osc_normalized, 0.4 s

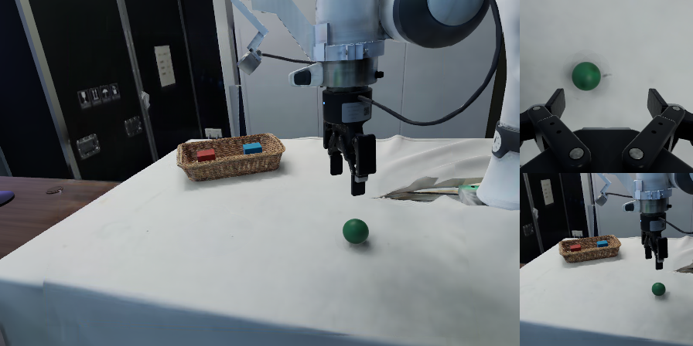R 304 109 100, 0 0 -100, 45 -89 0, 87. Camera 273 653 350, 30 -88 -38, -95 -29 -9

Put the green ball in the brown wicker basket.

[-0.029, 0.027, -0.016, 0.000, 0.000, 0.000, -1.00]
